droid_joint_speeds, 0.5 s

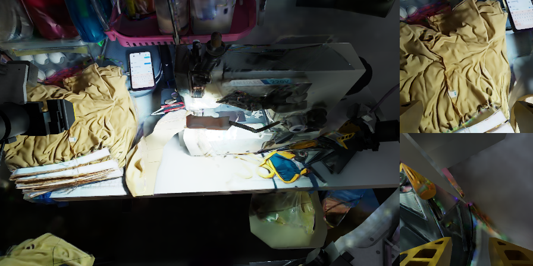R joints -48 147 110 -68 -39 -113, 362 -474 54, 34 57 -75, 86 -50 1, 30. L joints 17 73 51 -25 15 14, 346 297 247, 70 -4 -71, -4 -100 2, 80. Camera 49 -2 649, 49 -5 -87, -6 -100 3

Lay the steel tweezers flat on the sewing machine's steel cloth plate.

[0.00, 0.00, -0.01, 0.00, 0.00, 0.00, 0.69, 0.00, -0.01, -0.01, 0.01, 0.00, 0.01, 0.15]
